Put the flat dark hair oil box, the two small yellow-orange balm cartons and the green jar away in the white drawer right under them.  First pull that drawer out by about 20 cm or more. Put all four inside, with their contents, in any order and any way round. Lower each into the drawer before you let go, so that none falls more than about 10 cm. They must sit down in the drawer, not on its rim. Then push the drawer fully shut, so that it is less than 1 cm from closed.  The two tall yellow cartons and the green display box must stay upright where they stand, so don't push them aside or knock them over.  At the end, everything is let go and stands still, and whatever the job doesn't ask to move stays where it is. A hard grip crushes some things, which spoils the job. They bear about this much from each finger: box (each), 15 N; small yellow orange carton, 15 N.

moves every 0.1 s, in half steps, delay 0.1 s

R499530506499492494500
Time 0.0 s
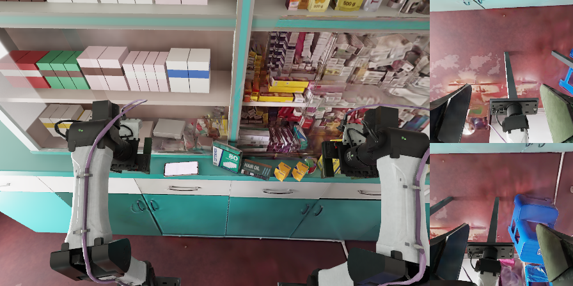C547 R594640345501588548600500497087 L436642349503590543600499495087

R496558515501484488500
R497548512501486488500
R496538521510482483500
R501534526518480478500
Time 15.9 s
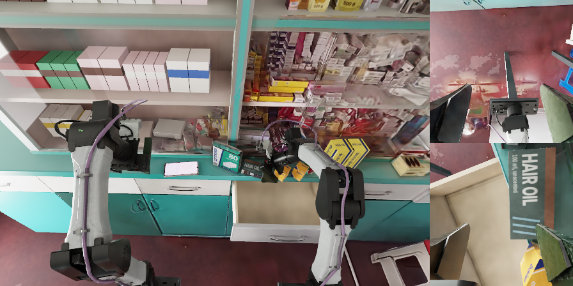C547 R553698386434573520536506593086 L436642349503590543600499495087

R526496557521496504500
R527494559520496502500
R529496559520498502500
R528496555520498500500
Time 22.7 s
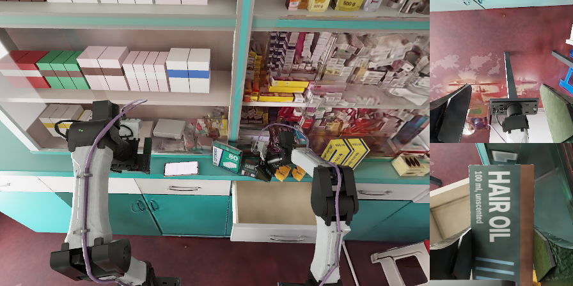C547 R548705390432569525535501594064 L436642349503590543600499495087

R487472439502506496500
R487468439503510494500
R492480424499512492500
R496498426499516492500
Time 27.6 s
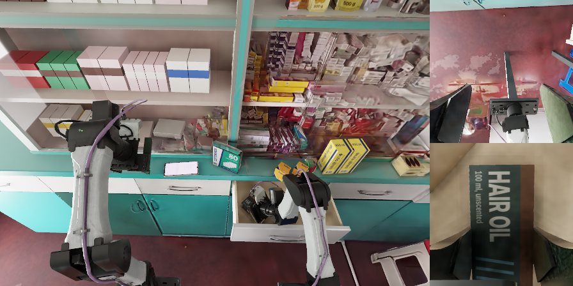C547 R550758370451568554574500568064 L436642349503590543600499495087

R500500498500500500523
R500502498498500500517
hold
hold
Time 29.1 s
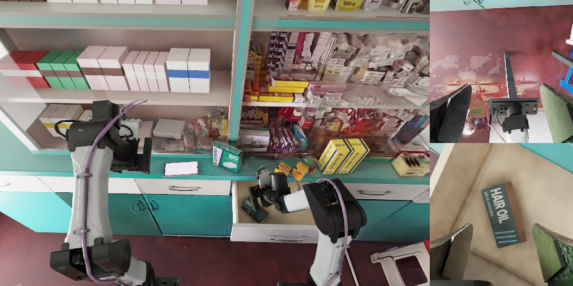C547 R551725371469573560592507539078 L436642349503590543600499495087

R546390499477560496500
R550392497477558496500
R560398495477558496500
R568402493477558496500
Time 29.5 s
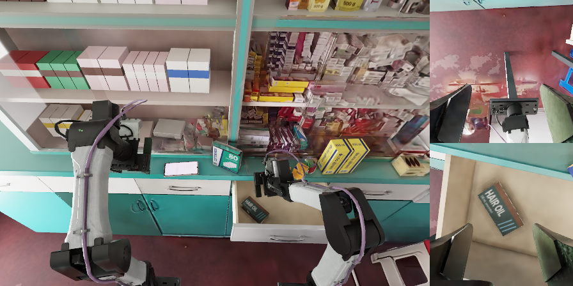C547 R555709374484578560599510514078 L436642349503590543600499495087

R576408496479560496500
R586410499480560498500
R593416504482560498500
R595422506482560498500
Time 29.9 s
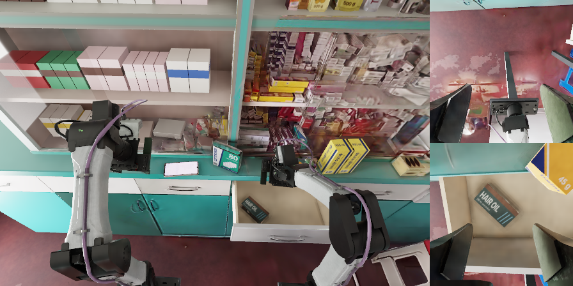C547 R562699377496582557599511491078 L436642349503590543600499495087

R597440507480558498500
R599462507476558499500
R601488507474556499500
R603496507474556499500
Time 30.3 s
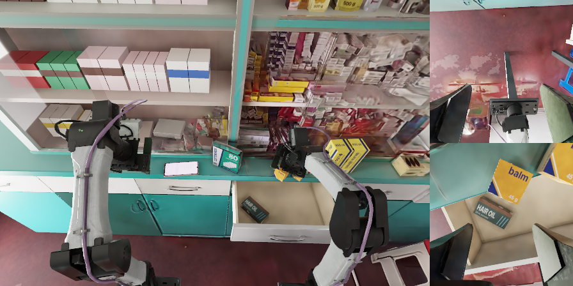C547 R576688384510585551591512461078 L436642349503590543600499495087

R576498496480540498500
R568500497482538498500
R562504497482534498500
R565504507484534498500
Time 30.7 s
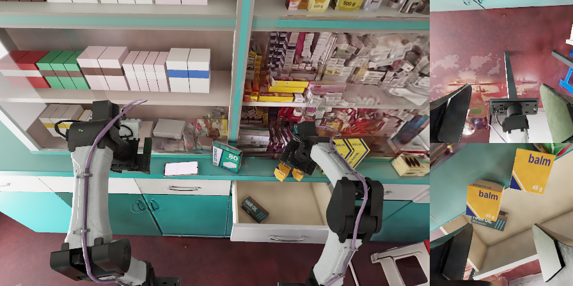C547 R584689387516589543583511446078 L436642349503590543600499495087

R560504499485528496500
R553504492487524495500
R543500491489520495500
R542500495489520495500
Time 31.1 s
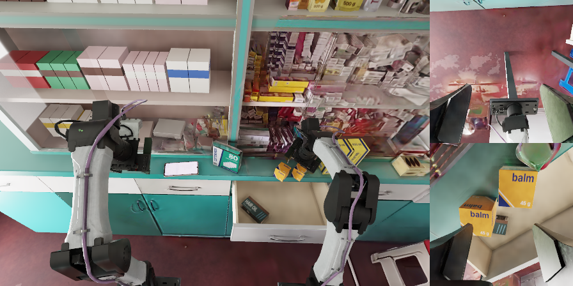C547 R590691391520591537576510435078 L436642349503590543600499495087

R542500493489518495500
R541502491489516495500
R539502490489516495500
R539500490491516495500
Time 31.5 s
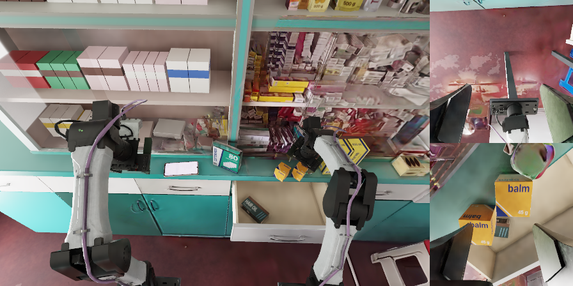C547 R593692392522591535572509431078 L436642349503590543600499495087

R537500490491514493500
R533498486491512493500
R529494487491508493500
R527492485493508495500
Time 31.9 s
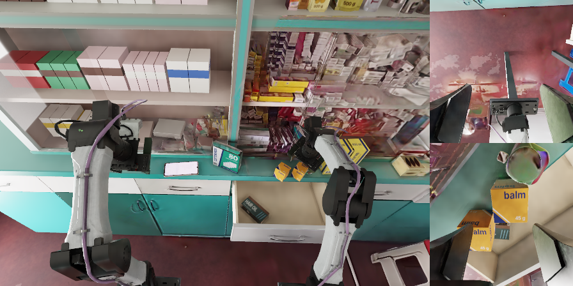C547 R595693393523591534570509429078 L436642349503590543600499495087

R525492485493506495500
R524494483493506495500
R524494483493506495500
R521494486493506495500
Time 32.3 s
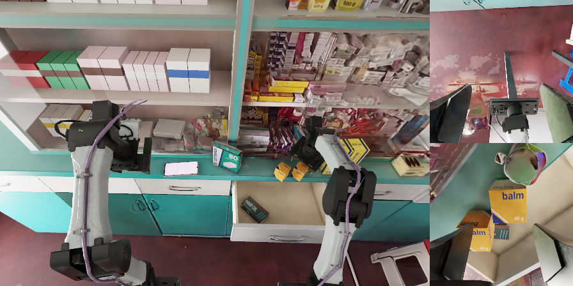C547 R596693393524592533569508428078 L436642349503590543600499495087

R513494491495504494500
R506498495
R502504496
R498504498
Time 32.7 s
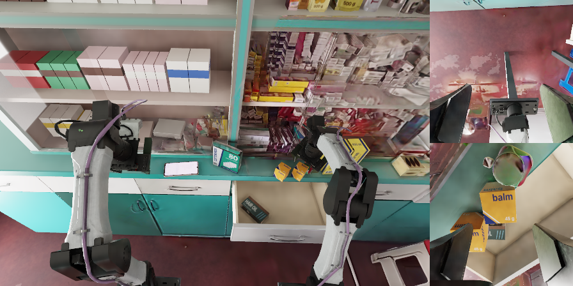C547 R598692391527592530567505426078 L436642349503590543600499495087

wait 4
R495522507
R491542511500502502500
R493564513
R496578517502504504500
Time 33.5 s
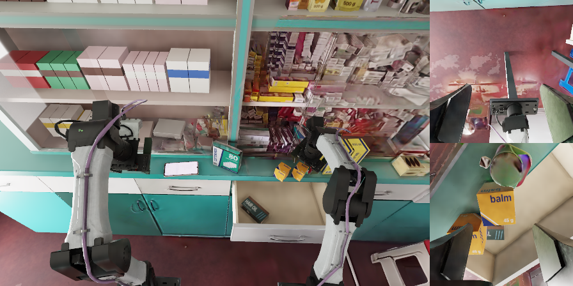C547 R598696391527592528566503425078 L436642349503590543600499495087

R496576519
R499566524508500501500
R501550526510500501500
R501542526510500501500
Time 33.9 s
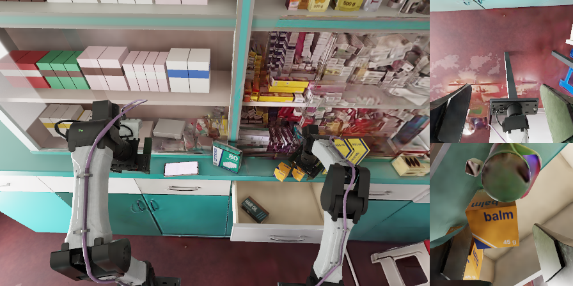C547 R598707392526593526565502424078 L436642349503590543600499495087

R500528520508500501495
R498518516508498501495
R497510510506498501490
R497508508506498501490
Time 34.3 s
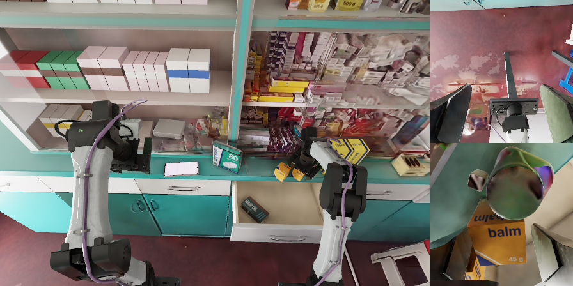C547 R598709394527592528565504424071 L436642349503590543600499495087

R497506506504498502490
R496506504504498502490
R496504504504498502490
R496502504502498502490
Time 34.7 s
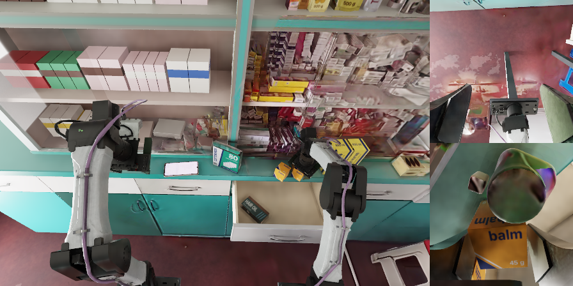C547 R598711394527592528565504424057 L436642349503590543600499495087

R496496504502498502490
R496494504502498502490
R498494502502498502490
R498494502502498500492
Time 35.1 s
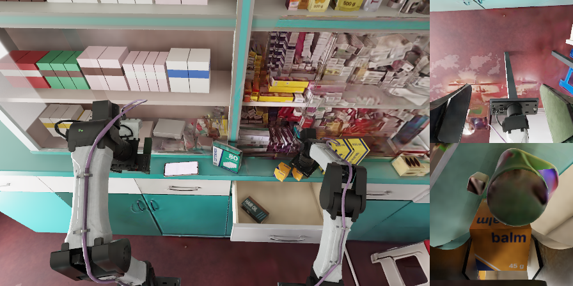C547 R598711394527592529565505424047 L436642349503590543600499495087

R498494502502498500495
R496496502502500500495
R499480488502500500505
R499466472
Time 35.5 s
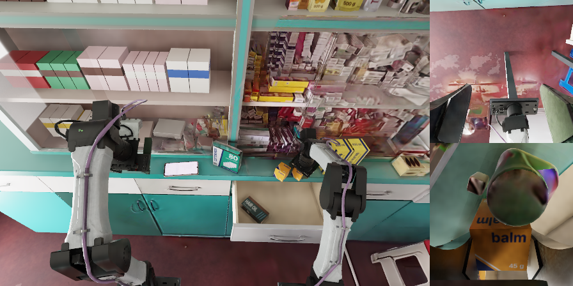C547 R598711394527592529565505424047 L436642349503590543600499495087

R499450458
R498436450
R500438466
R502450478
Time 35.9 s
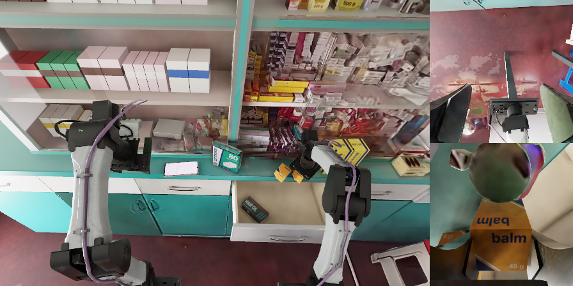C547 R597707389526592530566506425047 L436642349503590543600499495087

R502468482
R502480482
R502480482
R502480482
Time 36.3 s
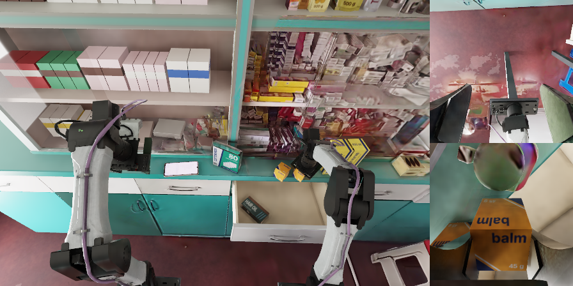C547 R597705389526592531566507425047 L436642349503590543600499495087

R502480486
R503482490
R504488496
R504496498
